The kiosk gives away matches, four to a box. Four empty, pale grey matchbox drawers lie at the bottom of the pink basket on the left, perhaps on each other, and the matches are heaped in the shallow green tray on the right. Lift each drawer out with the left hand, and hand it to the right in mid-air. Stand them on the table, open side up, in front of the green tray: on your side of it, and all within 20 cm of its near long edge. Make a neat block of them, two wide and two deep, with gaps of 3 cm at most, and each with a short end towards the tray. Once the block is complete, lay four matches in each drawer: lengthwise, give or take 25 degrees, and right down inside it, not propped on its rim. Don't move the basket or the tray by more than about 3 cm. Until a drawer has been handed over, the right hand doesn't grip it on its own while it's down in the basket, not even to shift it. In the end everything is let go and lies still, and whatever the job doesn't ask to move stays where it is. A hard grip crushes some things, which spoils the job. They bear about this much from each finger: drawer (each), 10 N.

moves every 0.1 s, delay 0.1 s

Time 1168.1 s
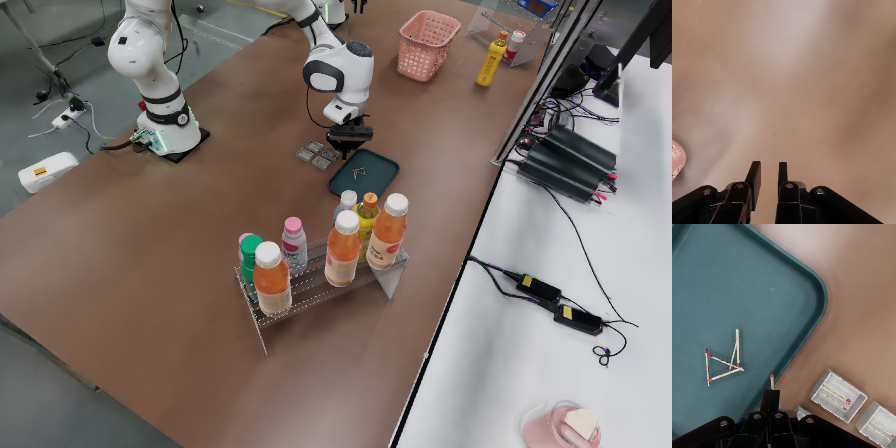C553 R520708472498600499400498493001e431566491 L531649596500600492401499487018e513548717

R490483502501495499499
R490483502501495499499
R491483502501496498499
R493484502
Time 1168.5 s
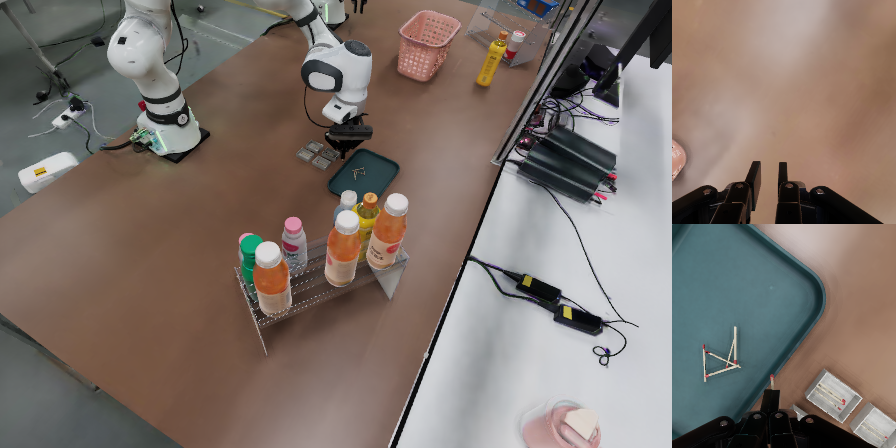C553 R519707473498600500401498490001e430565490 L531649596500600492401499487018e513548717

R497488501
R500493501
R502498500
R503503500
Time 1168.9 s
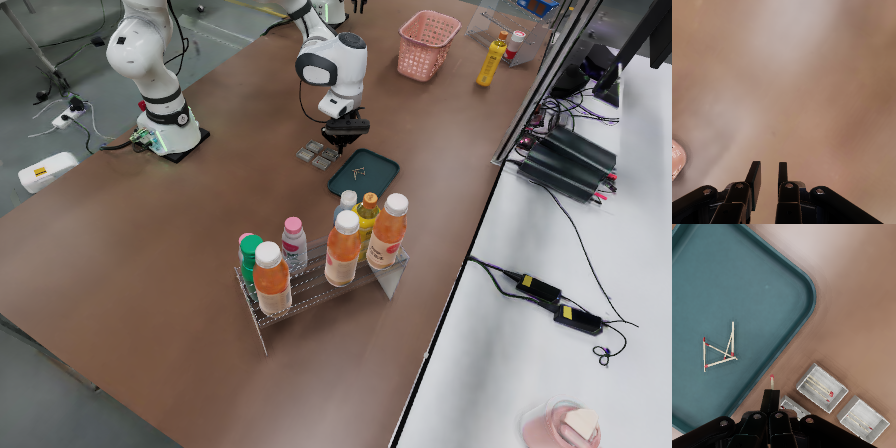C553 R517702473500600500401500488001e426563490 L531649596500600492401499487018e513548717

R503504499
R503504499
R503504499
R503504499
R503504499
R503504499
R503504499
R503502499
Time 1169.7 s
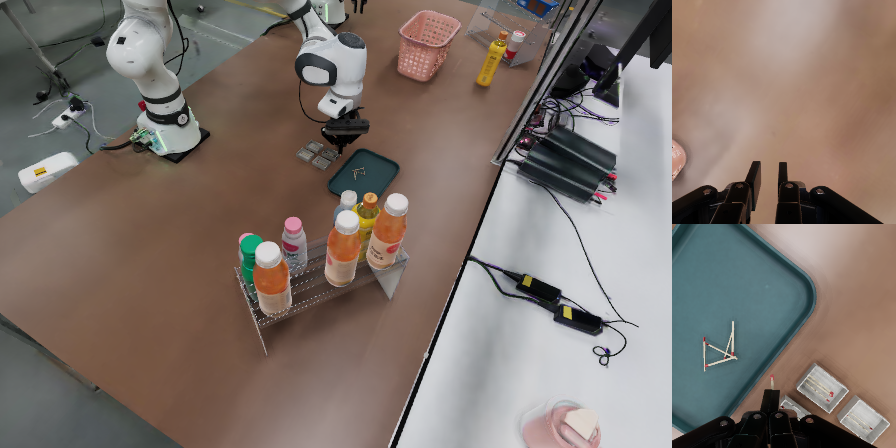C553 R517703473500600500401500488001e426562490 L531649596500600492401499487018e513548717

R503501499
R504499499
R503499500
R502499500
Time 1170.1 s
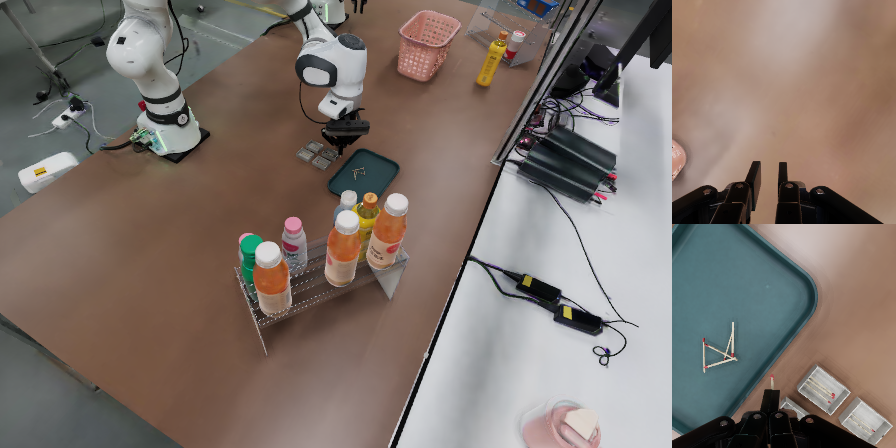C553 R517703473500600500401500488001e426563490 L531649596500600492401499487018e513548717

hold
hold
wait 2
R489500510501490502499
R478501519502480504499
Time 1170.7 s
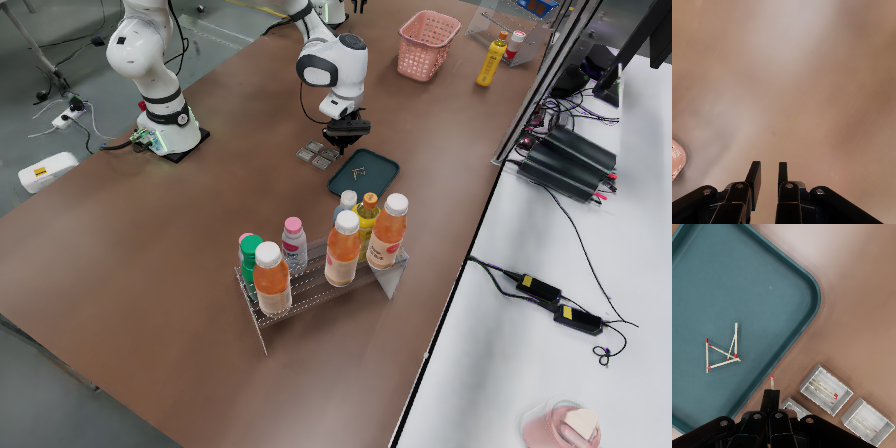C553 R518703473501600500401501487001e427563490 L531649596500600492401499487018e513548717

R465501532503467505499
R454501540504460505499
R446498543506456504499
R441493543506454504499
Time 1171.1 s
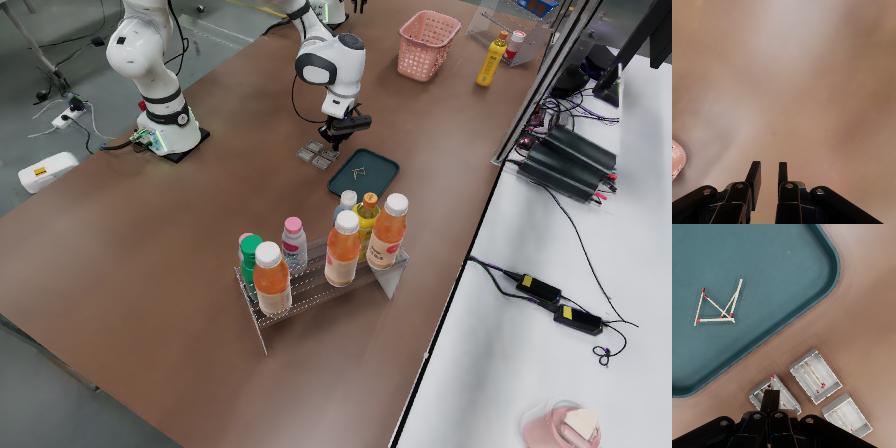C553 R512707482495600503410497456001e426563491 L531649596500600492401499487018e513548717

R445494535506460502499
R450498530506465501499
R463506518504477500499
R475512509503488499499
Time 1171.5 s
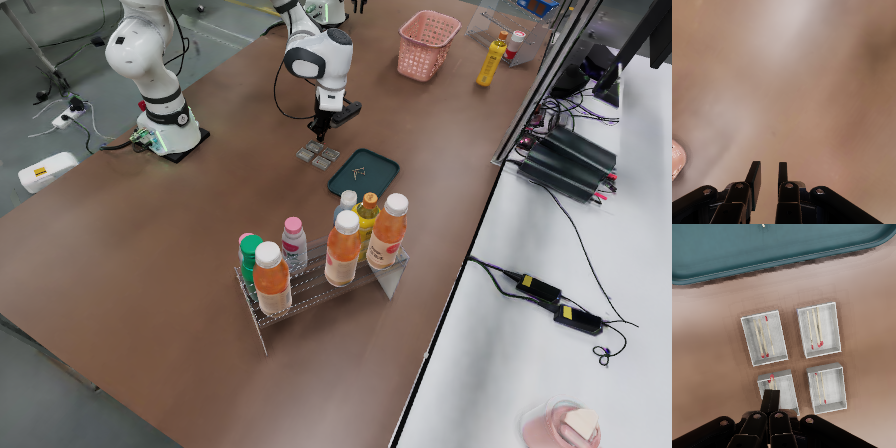C553 R499708494489599506435497424001e422560492 L531649596500600492401499487018e513548717

R485513503502495498499
R490512500501498498499
R493510501
R494509501
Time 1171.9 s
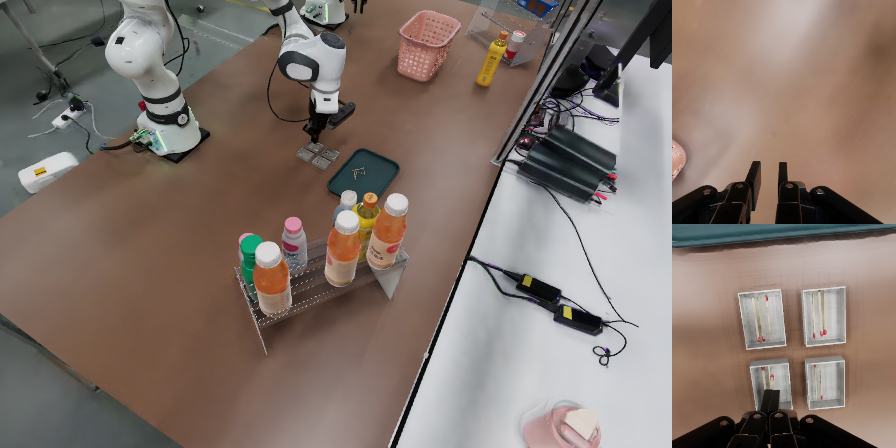C553 R496712495488599506441498419001e422560492 L531649596500600492401499487018e513548717

R495508501
R495506501
R495504501
R496502501
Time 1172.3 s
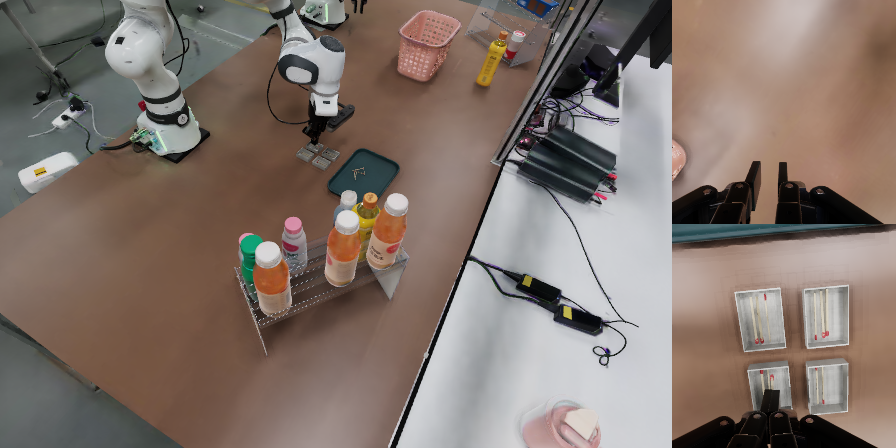C553 R495714495488599506441498420001e424561492 L531649596500600492401499487018e513548717

R496501501
R496501501
R495501501
R495500501
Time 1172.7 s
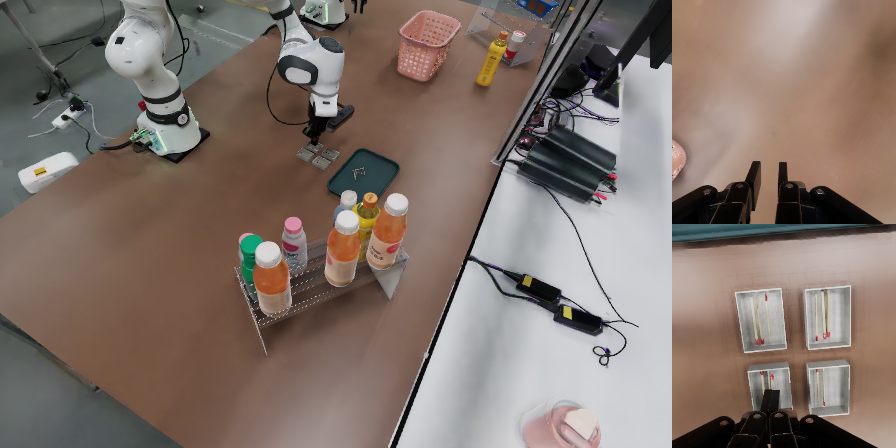C553 R495715495489599506441498419001e424561492 L531649596500600492401499487018e513548717

R497499501
R498497501
R500497501
R500496501
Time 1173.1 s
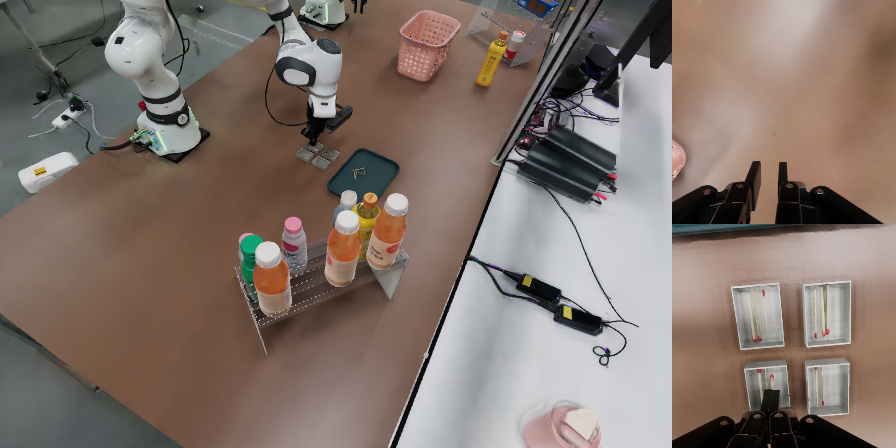C553 R495715495489599506441499419001e424561492 L531649596500600492401499487018e513548717

R500496501
R500497501
R500497501
R499497501
R499497500
R498498500
R498499500
R498500500
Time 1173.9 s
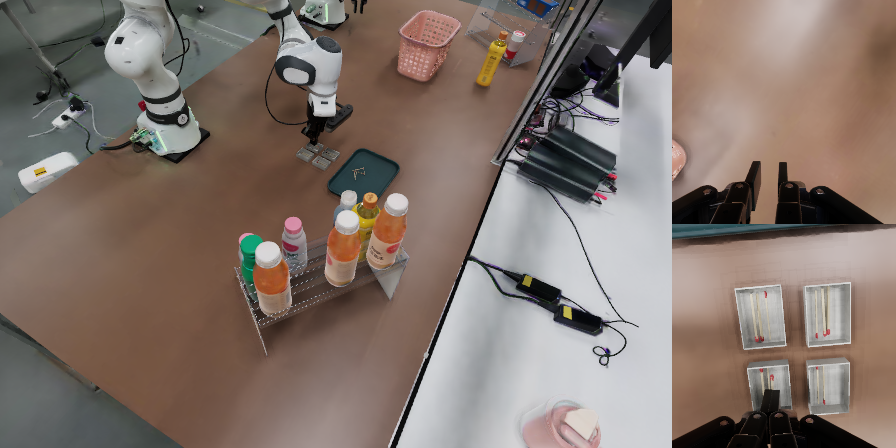C553 R495714496490599506441499419001e423561492 L531649596500600492401499487018e513548717

hold
hold
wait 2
R500500500500500501515
R500500500500500501515
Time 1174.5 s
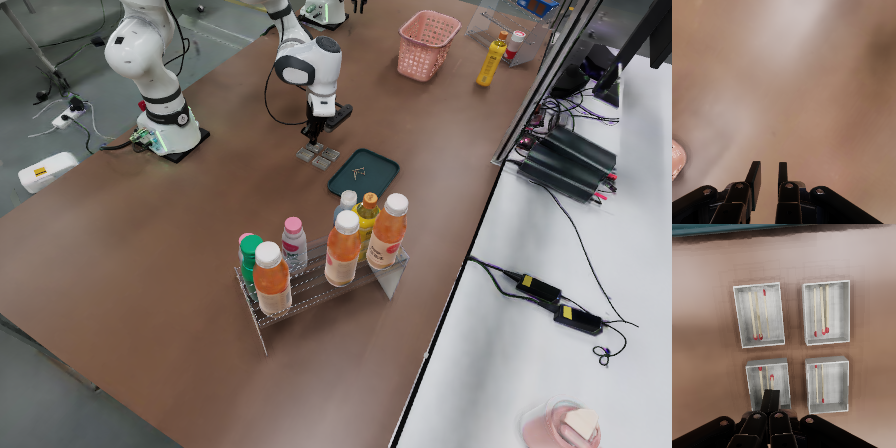C553 R494714496490599506441499419001e423561492 L531649596500600492401499487018e513548717

R500500500500500501515
hold
hold
hold
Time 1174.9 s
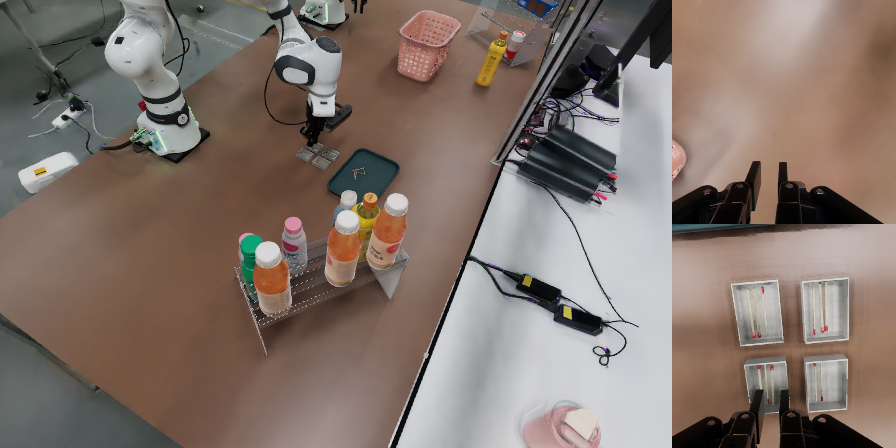C553 R494714496489599506441499419016e423561492 L531649596500600492401499487018e513548717

R502500500
R502500500
R502500500
R502500500
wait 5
R502484498501497499500
R504466496501494499500
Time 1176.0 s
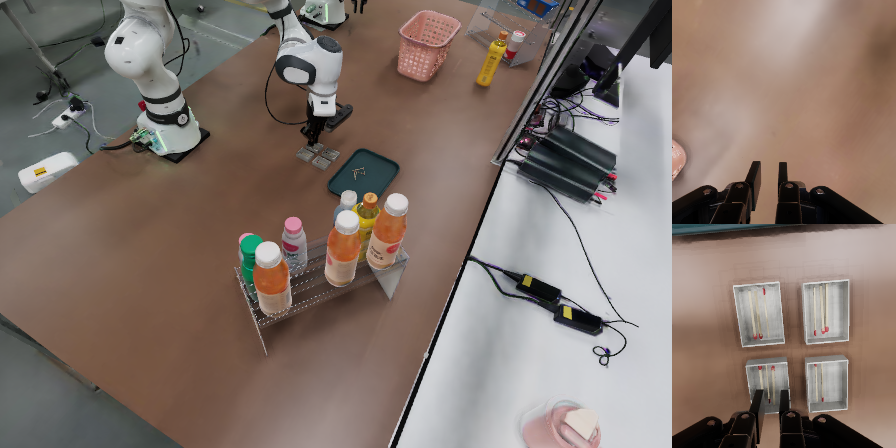C553 R494714496489599507442499419016e422560492 L531649596500600492401499487018e513548717

R512465488502480498500
R519470479503467496500
R523483473503458495500
R525495470503455495500
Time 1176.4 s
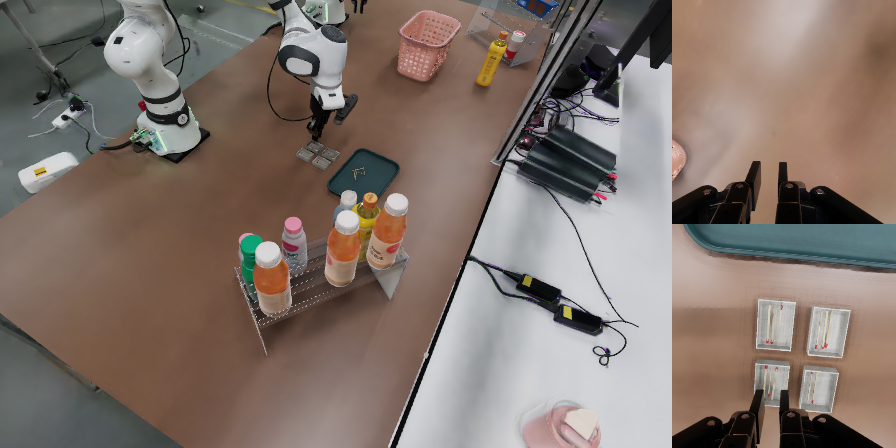C553 R498705492490599507461503408016e419558491 L531649596500600492401499487018e513548717

R527503469502453495500
R529507469501452496500
R531511470500451496500
R533513470500450496500
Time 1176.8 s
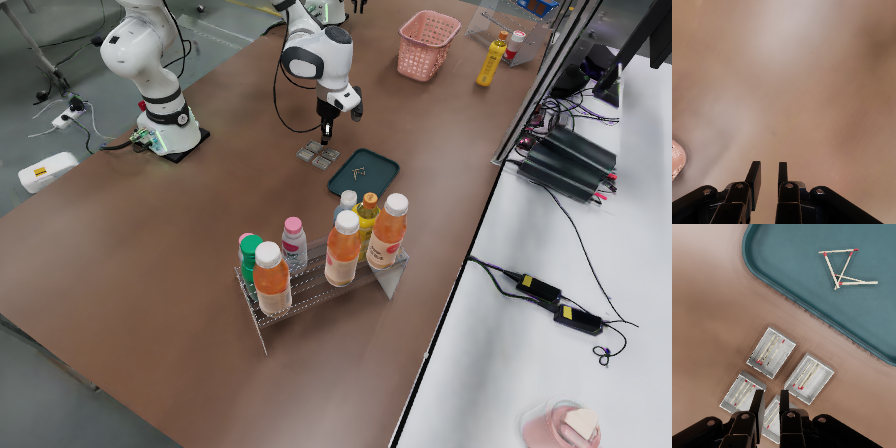C553 R505702483493600507510507401016e419559488 L531649596500600492401499487018e513548717

R534514470500450497500
R535513470500450497500
R535513470499451497500
R535513470499451497500
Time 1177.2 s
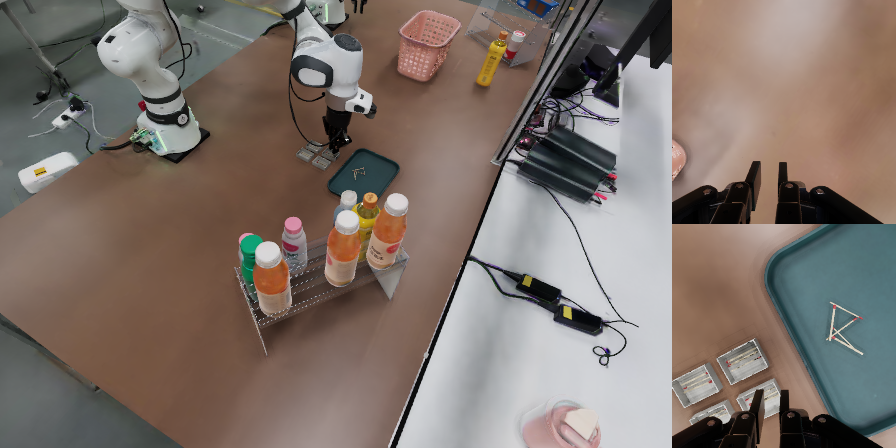C553 R513703474495600505558507419016e423562483 L531649596500600492401499487018e513548717

R534512470499451497500
R534512470499451497500
R534512471499451498500
R534513471499452498500
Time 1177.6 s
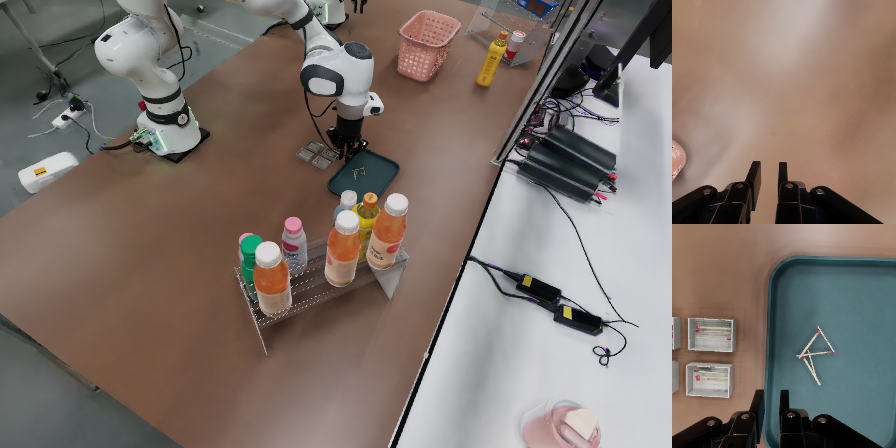C553 R521703465497600502591503459016e427566477 L531649596500600492401499487018e513548717

R530520476499461498500
R526527481499468499500
R519533489499480499500
R513536495499489500500
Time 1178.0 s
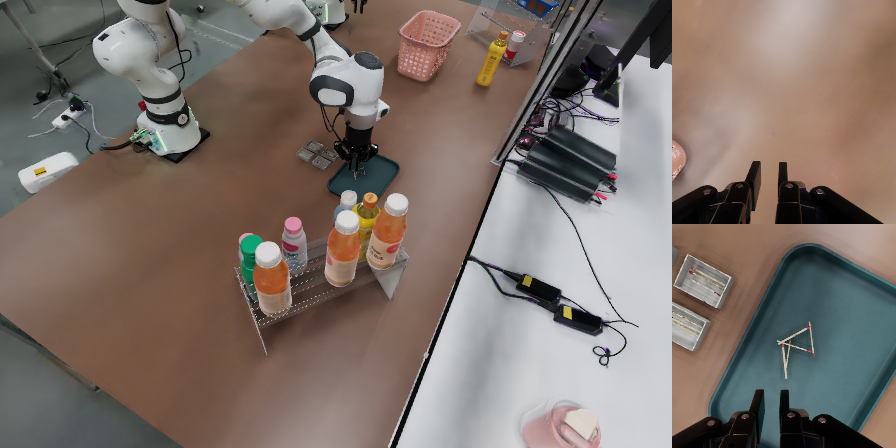C553 R527706457499600501600501497016e431571471 L531649596500600492401499487018e513548717

R511532499499495499500
R510526499499497499500
R510521499499498498500
R509517499498498498500
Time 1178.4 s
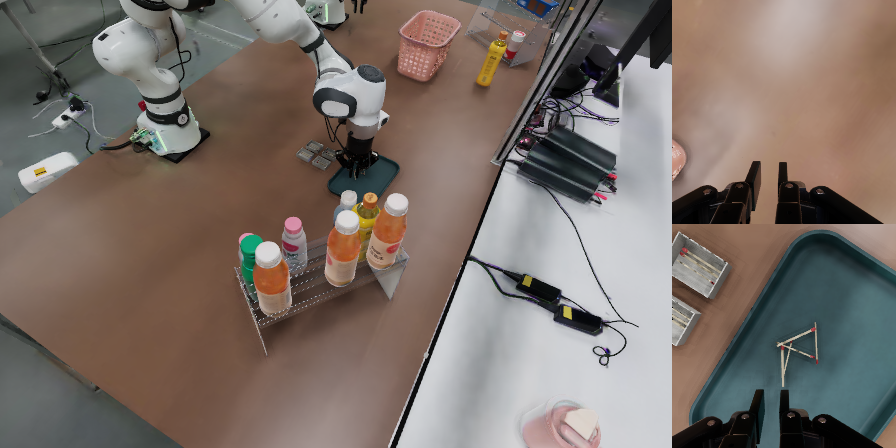C553 R528712457497600502600503503016e435575468 L531649596500600492401499487018e513548717

R509516498498498498500
R508516498
R508516498
R508517498
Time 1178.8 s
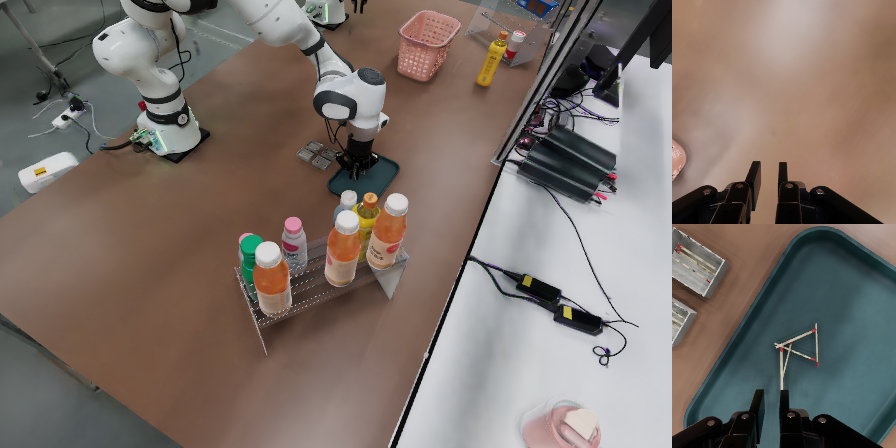C553 R528714457497600502600503503016e436576468 L531649596500600492401499487018e513548717

R508516498
R508516498
R508515498
R507514498
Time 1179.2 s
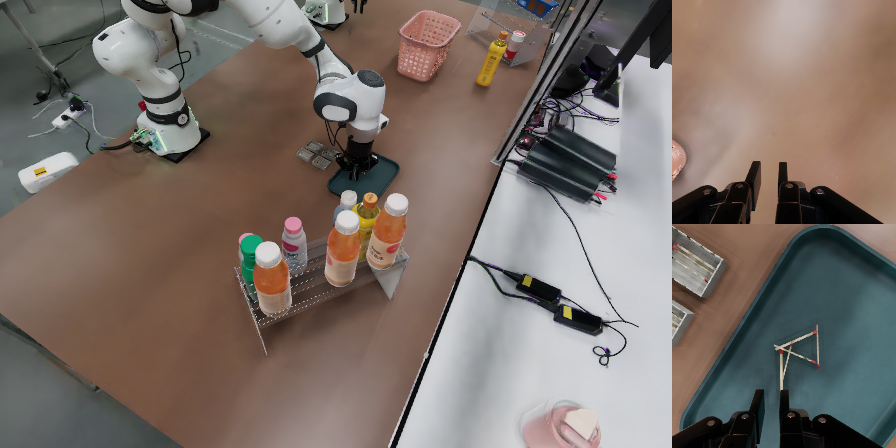C553 R528715457497600502600503504016e436577468 L531649596500600492401499487018e513548717

R507514497
R507514497
R507514497
R507514498
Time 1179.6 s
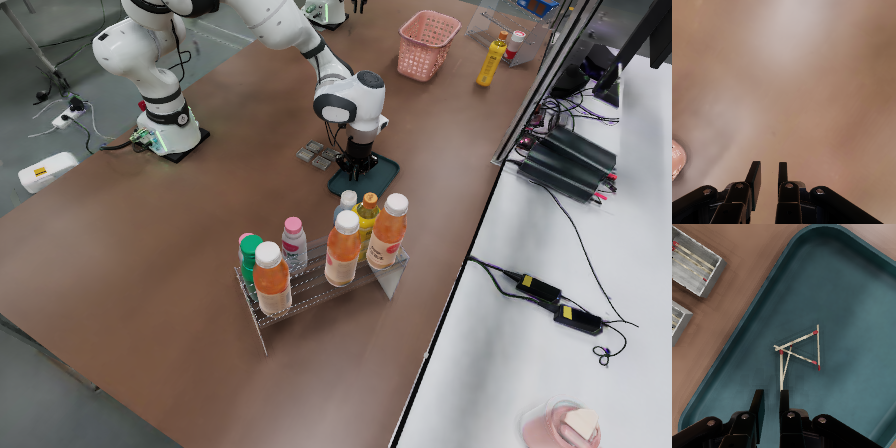C553 R528716457497600502600503504016e436577467 L531649596500600492401499487018e513548717

R507513498
R507512498
R507512498
R507512498
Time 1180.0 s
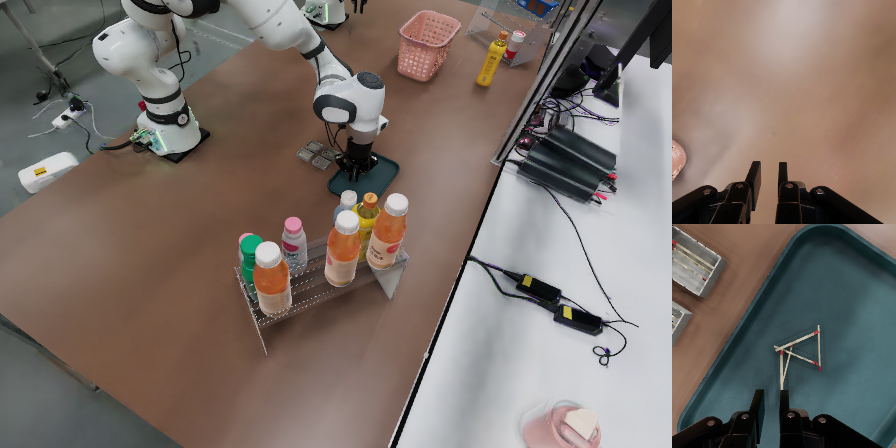C553 R528717457497600502600503504016e437577467 L531649596500600492401499487018e513548717

R506511499
R505508499
R504504500
R502502500
